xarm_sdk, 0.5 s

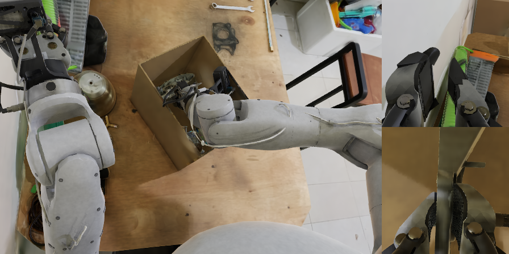R 493 -15 117, 64 13 -76, -66 -40 -63, 13. L 487 304 419, 95 31 0, 31 -95 0, 7. Camera 151 192 848, 29 -30 -91, -9 -96 28
right.set_servo_cartesian([493.2, -15.3, 117.4, -140.2, -10.1, -67.0])
right.set_gripper_position(89)
left.set_servo_cartesian([487.3, 304.3, 419.0, -118.2, -90.0, -43.7])
left.set_gripper_position(53)

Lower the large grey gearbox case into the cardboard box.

right.set_servo_cartesian([489.9, -14.9, 103.8, -140.6, -10.5, -66.4])
right.set_gripper_position(364)
left.set_servo_cartesian([487.2, 304.4, 418.9, -146.9, -90.0, -15.0])
left.set_gripper_position(48)
